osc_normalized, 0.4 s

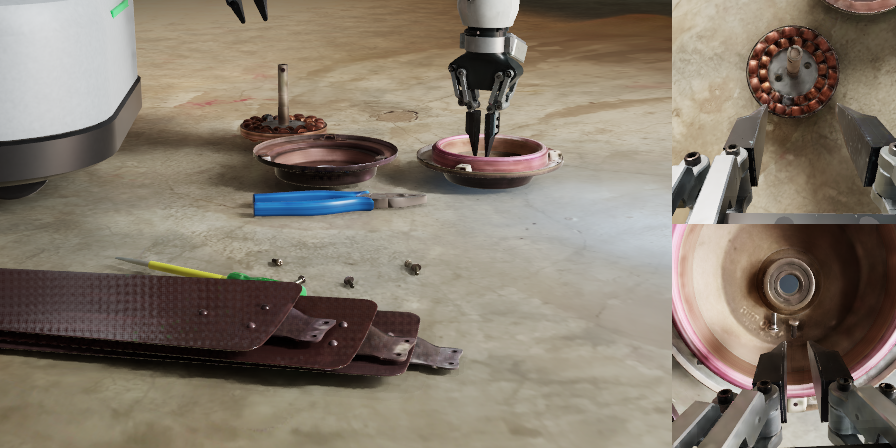R 510 -126 52, -1 1 -100, 82 -58 -1, 15. L 217 157 196, 30 -30 -90, -70 -71 0, 45. Camera 228 -1454 363, 7 95 -29, 100 -7 0

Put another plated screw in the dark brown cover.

[-0.183, -0.206, 0.154, -0.004, -0.008, 0.244, 0.58, 0.000, 0.000, 0.000, 0.000, 0.000, 0.000, 0.09]
